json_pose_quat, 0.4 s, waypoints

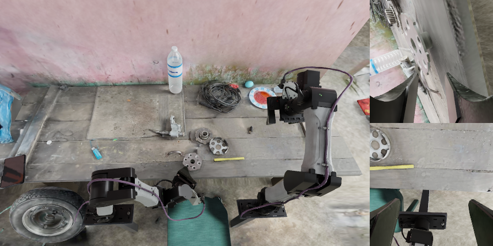R 275 -381 301, 44 1 -90, 2 -100 -1, 87. L 172 -1 34, 69 -53 -49, -37 32 -87, 35. Camera -160 27 977, 54 -3 -84, -4 -100 1
{"right": {"position": [0.275, -0.381, 0.301], "rotation": [0.004, -0.974, -0.007, -0.228], "gripper": 0.087}, "left": {"position": [0.172, -0.001, 0.034], "rotation": [0.231, -0.370, 0.779, -0.450], "gripper": 0.035}}

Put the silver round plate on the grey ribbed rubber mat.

{"left": {"position": [0.196, -0.023, 0.027], "rotation": [0.233, -0.359, 0.763, -0.484], "gripper": 0.029}}
